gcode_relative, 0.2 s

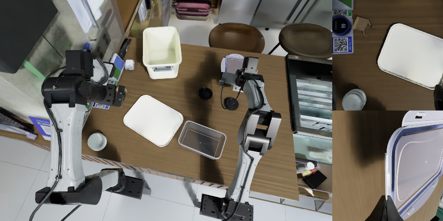R 611 -228 62, 58 -1 -82, 82 1 58, 1. L 273 277 320, 49 1 -87, 1 -100 -1, 97. Camera -11 -10 873, 42 13 -90, 22 -98 -4

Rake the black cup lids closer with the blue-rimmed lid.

T1 G91 G1 X-2.5 Y-0.2 Z-18.0 A-0.1 B5.1 C-0.3 S0.0
T2 G91 G1 X0.0 Y0.0 Z0.0 A0.0 B0.0 C0.0 S97.6
